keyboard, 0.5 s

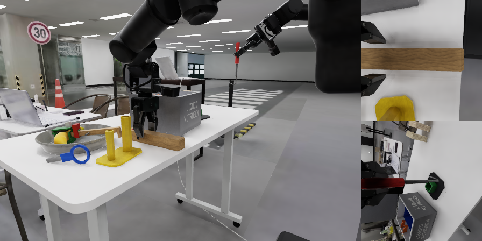R 286 -80 1126, -77 64 2, -3 -1 -100, 18. L -117 204 707, 0 100 1, -54 1 -84, 54. Camera 240, 0 23 97, 100 0 0

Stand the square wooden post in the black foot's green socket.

R> x14 L> f6 x3
